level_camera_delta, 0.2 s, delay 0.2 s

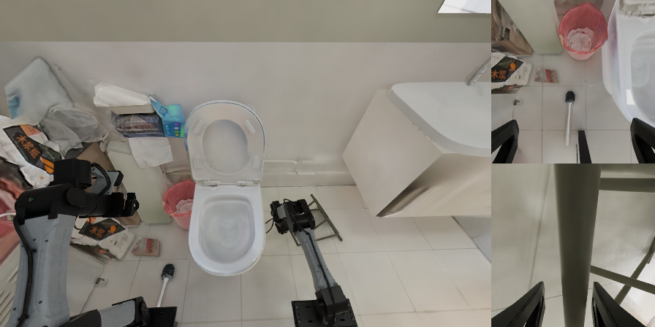R 281 1153 504, 47 88 6, 83 -46 30, 44. L -389 550 313, -3 88 47, 100 1 5, 98. Camera 1250, 1 74 67, 100 -1 0

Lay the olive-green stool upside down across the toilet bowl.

R503502504501500500501 L500500500
